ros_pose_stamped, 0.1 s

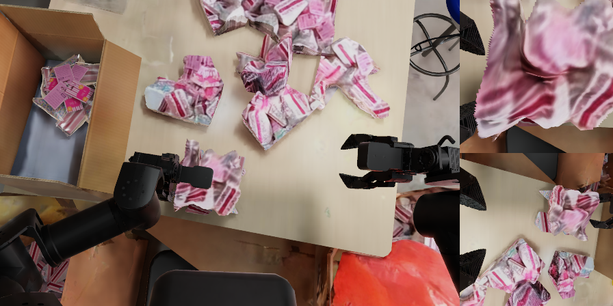R 379 -240 343, 14 47 -87, 99 0 16, 54. L 340 162 121, 6 -5 -100, -100 8 -6, 61. Camera 166 -7 1273, 22 2 -98, 8 -100 0
right_pose: {position: {x: 0.3790, y: -0.2401, z: 0.3430}, orientation: {x: -0.670, y: -0.698, z: -0.225, w: 0.115}}
right_gripper: {position: 0.0536}
left_pose: {position: {x: 0.3401, y: 0.1621, z: 0.1214}, orientation: {x: -0.678, y: 0.734, z: -0.037, w: 0.005}}
left_gripper: {position: 0.0607}

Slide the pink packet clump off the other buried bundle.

right_gripper: {position: 0.0543}
left_pose: {position: {x: 0.3408, y: 0.1240, z: 0.1204}, orientation: {x: -0.678, y: 0.735, z: -0.038, w: 0.005}}
